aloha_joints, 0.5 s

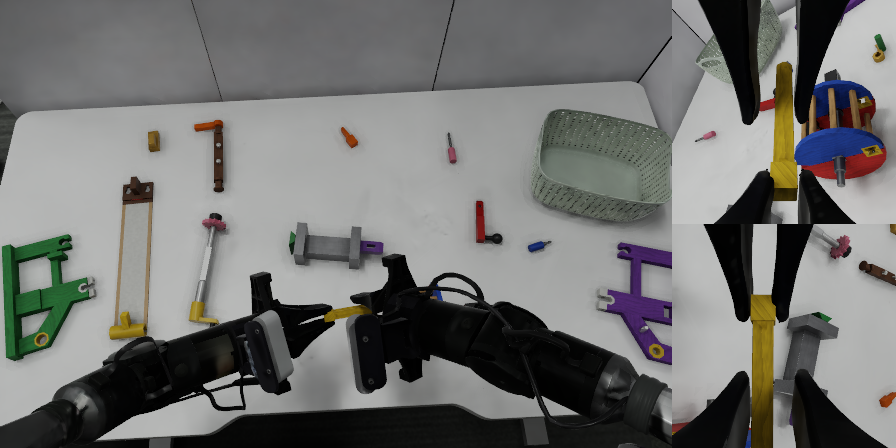R joints 53 78 -46 -1 20 -54, 216 -19 196, 41 56 -72, 82 12 56, 19. L joints -32 77 -22 53 -37 5, 212 35 182, 38 -84 -40, -83 -12 -54, 11. Camera 14 11 861, 43 0 -90, -4 -100 -2
[-0.554, 1.347, -0.385, 0.924, -0.638, 0.087, 0.11, 0.926, 1.363, -0.798, -0.009, 0.345, -0.946, 0.19]

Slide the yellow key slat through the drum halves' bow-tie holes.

[-0.542, 1.365, -0.388, 0.930, -0.647, 0.096, 0.00, 0.924, 1.203, -0.813, -0.001, 0.533, -0.933, 0.23]
